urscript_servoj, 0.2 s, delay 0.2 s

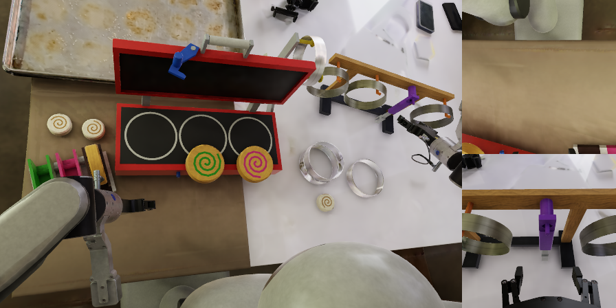R joints 56 104 -54 -91 102 39 -8, 461 -621 178, 76 -20 -62, -26 -96 0, 69. L joints -151 83 133 -133 -13 -37 -76, 262 197 137, 10 -31 -94, -3 95 -32, 69. Camera 153 203 864, 29 -31 -91, -11 -95 29
servoj([0.9731, 1.8104, -0.9483, -1.5839, 1.7855, 0.6808, -0.1316]) # right
rq_move(2) # right
servoj([-2.6276, 1.4474, 2.3257, -2.3287, -0.2255, -0.6390, -1.3283]) # left
rq_move(2) # left

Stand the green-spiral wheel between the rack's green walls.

rq_move(0) # right
servoj([-2.5227, 1.4542, 2.3037, -2.3245, -0.1514, -0.6162, -1.1843]) # left
rq_move(0) # left
